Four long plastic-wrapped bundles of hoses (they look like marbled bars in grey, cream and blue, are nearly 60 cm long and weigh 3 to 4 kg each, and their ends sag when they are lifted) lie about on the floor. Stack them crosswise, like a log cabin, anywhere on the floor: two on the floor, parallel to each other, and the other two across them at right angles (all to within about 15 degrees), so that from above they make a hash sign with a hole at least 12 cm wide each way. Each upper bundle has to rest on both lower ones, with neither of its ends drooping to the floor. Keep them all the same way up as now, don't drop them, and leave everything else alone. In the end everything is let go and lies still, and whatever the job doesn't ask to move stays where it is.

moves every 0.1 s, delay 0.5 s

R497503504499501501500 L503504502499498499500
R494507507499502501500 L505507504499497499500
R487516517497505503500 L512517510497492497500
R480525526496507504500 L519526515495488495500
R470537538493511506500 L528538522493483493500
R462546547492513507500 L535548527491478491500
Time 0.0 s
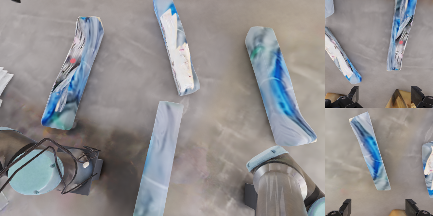C574 R630588308504589546401496517088 L411582338509587549401503513087

R454556557490516509500 L542558533489474489500
R447563564489518510500 L547565536488470488500
R443568569488519511500 L550570539487468487500
R440571572487520511500 L553574540486467486500
R438572573487521511500 L554575541486466485500
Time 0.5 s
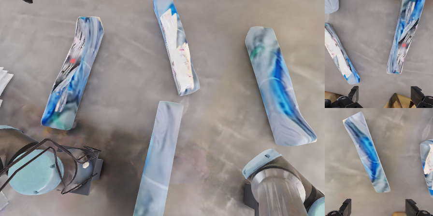C574 R627592312504590543402494521088 L414586340508588547400506505087

R437572574487521511500 L555576542485466485500
R437573574487521511500 L555577542485465485500
R437573575487521511500 L555577542485465485500
R437575575487521511500 L556578542485465486500
R437576575487521511500 L556578543486465486500
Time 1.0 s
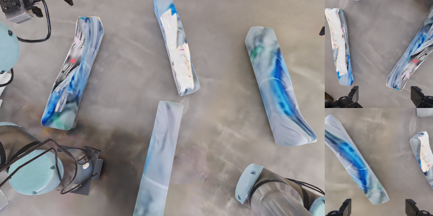C574 R610612332500595531410487541088 L429607353507593537406518471087

R437580575487521511500 L556582543486465486500
R437583575487521512500 L556586543486465485500
R437588575487521512500 L556591543486465485500
R437592575487521512500 L556595543485465485500
R437595575486521512500 L556598543485465485500
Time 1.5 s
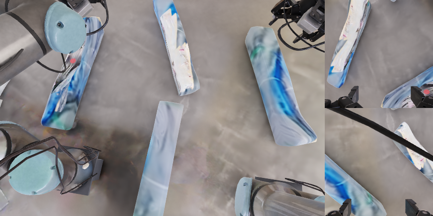C574 R591633354494598517423485562088 L445630366510596526426525437087

R437598575486521512500 L556600543485465485500
R438598574486521512500 L555600543486466485500
R438597573486521512500 L555599542486466486500
R441590570487520511500 L552592541486467486500
R443584566488519510500 L550586539487468487500
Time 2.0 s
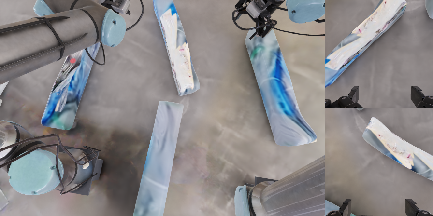C574 R572658376485599506440486579088 L461656379518597517458523412087

R449570559489517509500 L544572535488472488500
R455559552490515508500 L540560531490475489500
R465542540492512507500 L531543524492481492500
R473529530494509505500 L524529518494485494500
R482518519496506503500 L515518512496490496500
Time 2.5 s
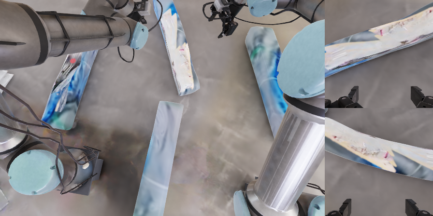C574 R553686399473596496460493591088 L478685393528595511495513401087

R489511511498503502500 L509510507497494498500
R494506506 L505505504499497499500
R497504502 L503502502
R498502501 L502501501
R498502500
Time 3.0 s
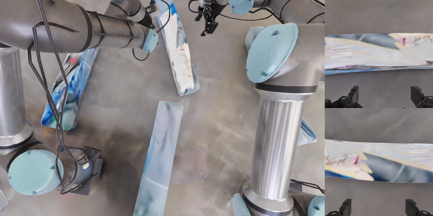C574 R541702412466594492474499596088 L488701401535593509519503402087

hold
hold
hold
hold
hold
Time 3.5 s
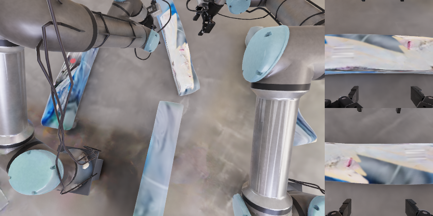C574 R539704415464593491476500597088 L490704403536593509524500403087

hold
R500502500 L500503500
R499505500 L501506500
R496513499 L503514500
R493520498 L505521500
R491530498 L506531500
R489537497 L507538501
R489545497 L507545501
R489550497 L507550501
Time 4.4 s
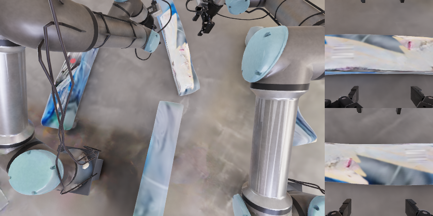C574 R538705415464593491476500597088 L490704403536593510524501403087

R491553497 L506553501
R493554497 L505554500
R495551498 L503552500
R497547499 L502548500
R498539500 L502540500
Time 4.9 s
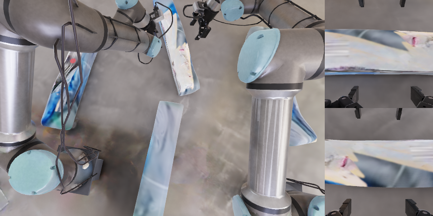C574 R535714414464593491476500597088 L492714403536593510524501403087

R499532500 L503532500
R500522501 L506523501
R500515501 L510515502
R500509501 L513509503
R500505501 L516505503
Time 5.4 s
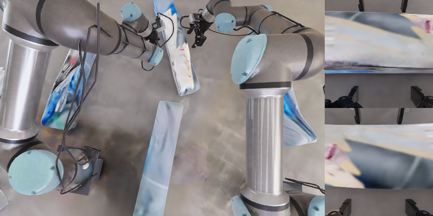C574 R534728413464593491476500597088 L493728403536593510524501403087

R500503500 L518503504
L520502504
L520501504
L521501504
L519501504
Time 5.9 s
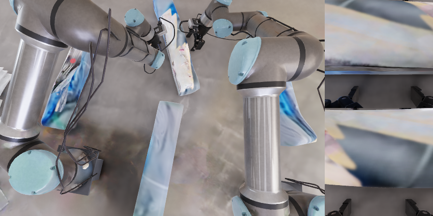C574 R533736413464593491476500597088 L496736404536593510524501403087

L520499504
R500500500 L519498503
L517498503
L514498502
R500499500 L512498502
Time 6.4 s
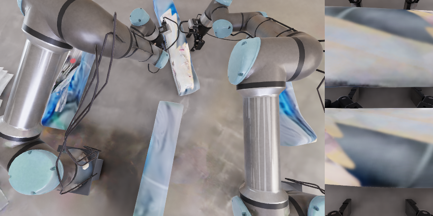C574 R533736414464593491476500597088 L501737405536593510524501403087

L510498502
R500498501 L509498502
R500498501 L509497502
R499498501 L510496502500500498500
R497497501500500503500 L509495502501501496500
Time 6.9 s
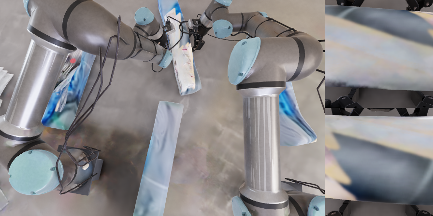C574 R533737414464593491476500597088 L505737406536593509524501403087

R496496500500500505500 L509493502502501494500
R494494500499500508500 L509491502502501491500
R492493500499500510500 L508488502503501489500
R491493499498499511500 L507487501503501488500
R491492500498499511500 L507486501504501488500
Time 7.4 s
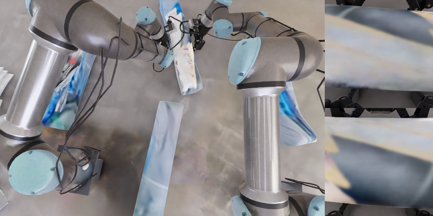C574 R534737414464593491476500597088 L507737407536593509524500403088

R491493500498499510500 L507487501503501490500
R492494500499499508500 L507488501503501491500
R493495500499499506500 L506491501502501494500
R493496500500500504500 L506492500502501495500
R494497500 L506493500501501497500
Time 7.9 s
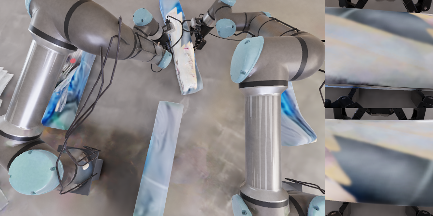C574 R534735414458590490477500597088 L508736407542590511524500403087

R494498500 L505494500
R494498499 L505495500
R494498499 L505495500
R494498499 L505495500
R494497499 L505495500
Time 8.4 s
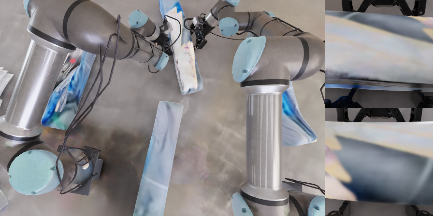C574 R533734414452587488476500597088 L508734407548587513524501403087

R495497499 L505495500
R495497500 L505495500
R495497500 L505495500
R495497500 L505495500
R495497500 L505495500
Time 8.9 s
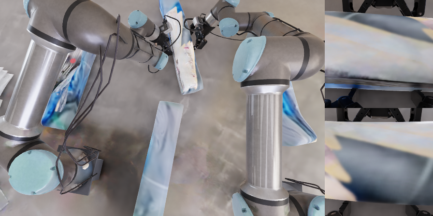C574 R533734414452587489477500597088 L508734407549586513524501403087

R494496499 L506494500
R493495499 L507493501
R491491499500499502500 L509487501501501498500
R490486499 L510482501502501497500
R489479499500499503500 L511475501502501496500
R489472499500499504500 L511468502502501495500
R489467500500499504500 L511462502502501495500
R489463500500499505500 L511460502502501495500
R489463500500500504500 L511460503502501495500
R490464500500500504500 L511461502502501495500
R490469500500500504500 L511466502502501496500
R490474500501500503500 L511470502501501496500
R490479501 L511476502501501497500
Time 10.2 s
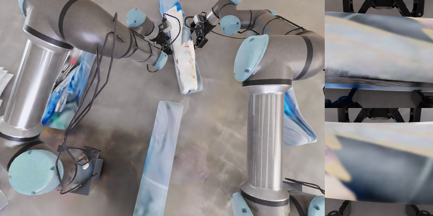C574 R533730413450586488476500597088 L508730407551585513524501403087

R490484500 L510481502
R489488500 L510485501
R489490500 L510487501
R490491500 L510489502
R490491500 L510489502
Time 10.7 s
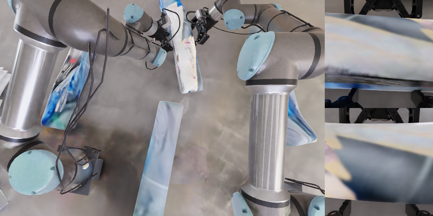C574 R533723414448584487476500597088 L508722407553584514524501403087

R490491500 L510489502
R490491500 L510489502
R490492500 L510489502
R490492500 L510489502
R490492500 L510489502
R490492500 L510489502
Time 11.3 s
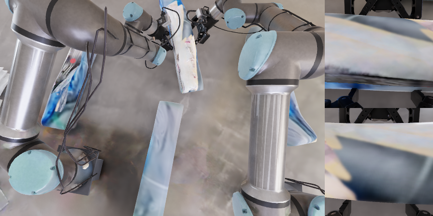C574 R533722413447584487477500597088 L508721407554583513523501403087

R490492500 L509489502
R490492500 L509489502
R492492500 L512489502
R494492499 L514489501
R500492495 L520489497
R506491490500501501500 L525489493502502498500
R514491481500502501500 L532489485502504499500
R520492473500504501500 L539488479501505499500
R527492464501506501500 L545488471501507499500
R531493456501508501500 L548488464501508499500
R532493449501509501500 L549488458501510499500
R535493444501510501500 L552487454501511499500
R535493442501511501500 L552487452501512499500
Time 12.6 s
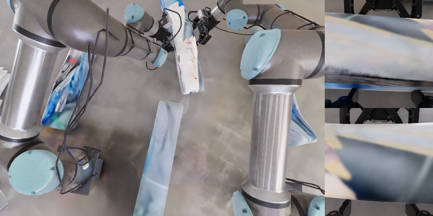C574 R535721411447584488477500597088 L511721405554583513522501403087

R535493440501511501500 L551487450501512499500
R535494439501511500500 L552488449501512499500
R536494439501511500500 L552488448501512499500
R535494438501511500500 L552488447501512499500
R536494438501512500500 L553488447501512499500
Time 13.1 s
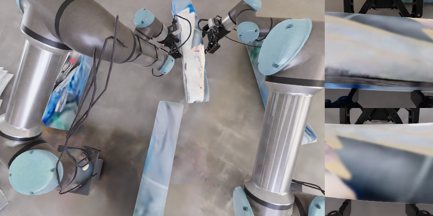C574 R546721398447584492485500599088 L521721394554584508514501401087

R536494438501512500500 L553487447501512499500
R534494439501512501500 L551487447501512499500
R531495441501511501500 L548487448501512499500
R529495443501511501500 L546487450501512499500
R522496447500510501500 L539489454500511499500
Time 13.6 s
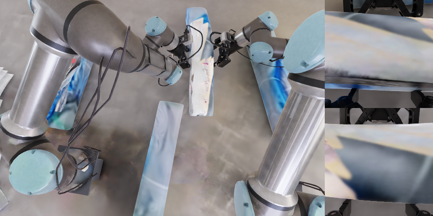C574 R559720380446584499497500600088 L533721379554584502503501400087

R517496452500509500500 L534489457500510499500
R511500460500508500500 L527493464501509500500
R506503467500507499500 L520496470501507501500
R502509477500505498500 L515502479501505502500
R500513485500503497500 L511507485501504503500
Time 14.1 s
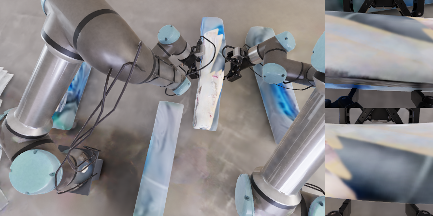C574 R570720362447585505509500600088 L545720364553585496491501400087

R499517492500502496500 L509512491501502505500
R498521496500501496500 L507517494501502506500
R497523498499500495500 L506520496502501506500
R497524499499500495500 L505521497502501506500
R497523500499500496500 L505520498502501506500
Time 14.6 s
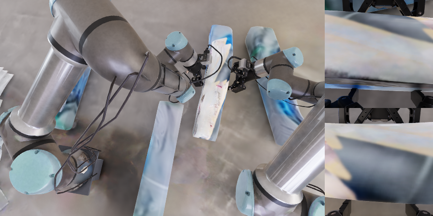C574 R575721350448585509517500599088 L550721355551586492483501401087

R497521500500500496500 L505518498501501505500
R497517500500500497500 L505513498501501504500
R497513500 L505509498
R497508501 L506504498
R496504501 L506501498
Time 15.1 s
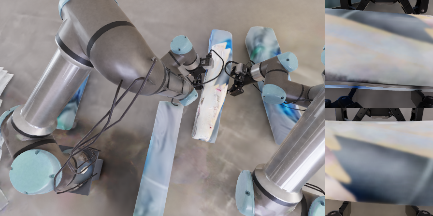C574 R576728348453588509519500598088 L550728353544590492482501402087

R496501501 L506498498
R496500501 L506497498
R496499501 L506496498
R496499501 L507496498
R496499501 L507496498
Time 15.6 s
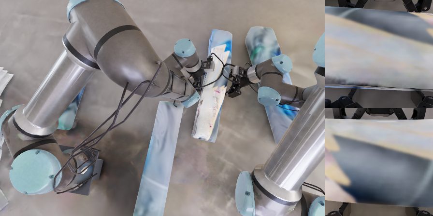C574 R576733348457590508519500598088 L550733353539592493482500402087

R496498501 L507496498
R497498501 L507495498
R497498501 L507495498
R497498501 L507495498
R497498501 L507495498
R496498501 L507495498
R497499501 L506496499
R497500501 L505498499
R500502500500499499500 L502501499500500500500
R503504500 L500503500
R508505499500500497500 L496504501
R513505498500500496500 L492504502500500501500
R517502497499500495500 L489501503
R519499497499500494500 L486498503
R517484497499500495500 L487484502
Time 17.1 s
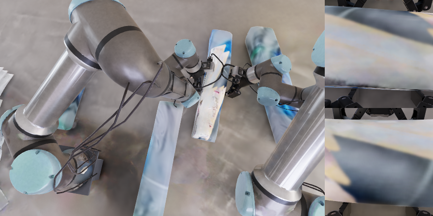C574 R576734348457590508519500598088 L550734353539592493482500402087

R515469498499500495500 L489469502
R511447498500500497500 L492447502
R507429499 L495429501
R505413499 L497412501
R503401499 L498401500
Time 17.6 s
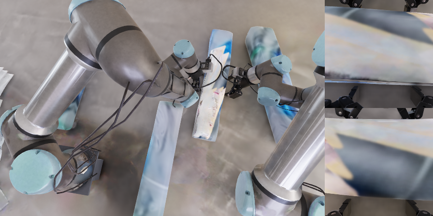C574 R580735347460592507519500598088 L547735353538592493481500402087

R501398498 L497397499
R499397497 L496396498
R491409490 L488408491
R483419484 L480419484
R469441472 L466441473
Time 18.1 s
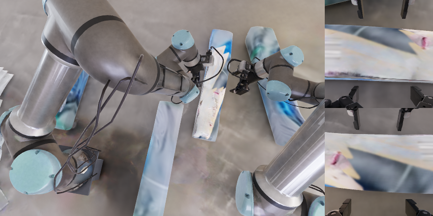C574 R582719347463593507519500598088 L546719354538592493481500402087

R458460462 L455460463
R445477451 L442476452
R436488443 L432487444
R427494437 L424493438
R422497432500501501500 L418497433
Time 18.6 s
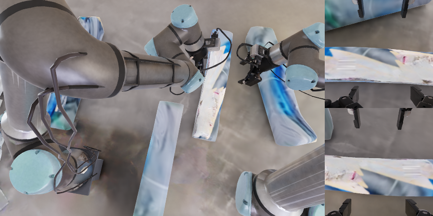C574 R582693346463593507519500598088 L544692353538592493481500402087

R419498429 L414499430
R417499427 L412500428
R418501427 L413502429
R419503428 L414503430500501499500
R425506433 L420506435
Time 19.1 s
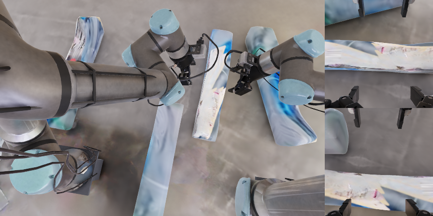C574 R564683330463593507519500598088 L527683337538592493481500402087

R431508437 L425508440
R442510447501500501500 L437510450
R451510456 L447511458
R466510468 L463511470
R477510479 L475510480
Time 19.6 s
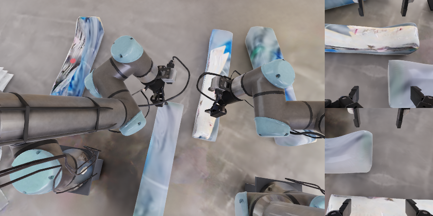C574 R540683309463592507520501598088 L502683315538592493481500402087

R487507487 L485507488
R493505493 L492505494
R497503497 L495503497
R499502498 L497502498
L498501499
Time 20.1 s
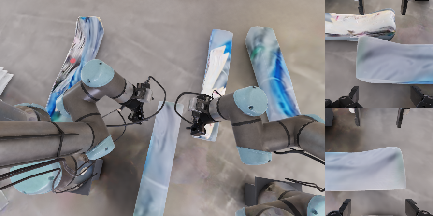C574 R523686293462592507520500598088 L484686301538592493481500402087

hold
hold
hold
hold
hold
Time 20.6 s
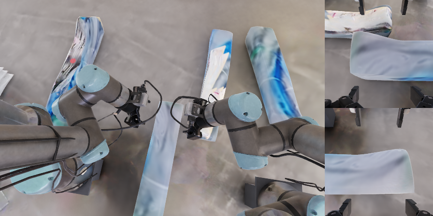C574 R521687291462592508520500598088 L482687298539592493481500402087

R500503502 L501503502
R501506504 L502506503
R502515509 L504516508
R503523514 L506524512
R504535519 L508535517
R504544522 L509544520
R503553523 L510553521
R502559523500500499500 L510559521
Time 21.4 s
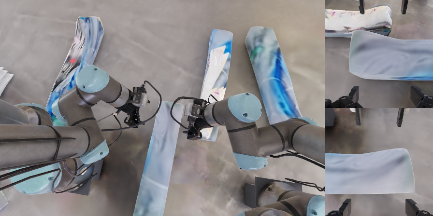C574 R521688291462592508520500598088 L481688298538592493481500402087

R499564520 L509564518
R497567517 L508568514
R494568513 L506568509
R491567509 L505568505
R488563506 L504563503
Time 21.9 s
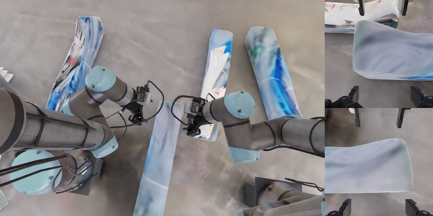C574 R522699296462592508520500598088 L483699303538592493481500402087

R487559504 L504559501
R487549502 L503549499
R487541500 L504541496
R486529497500500501500 L504529492
R486520493501500502500 L504520489
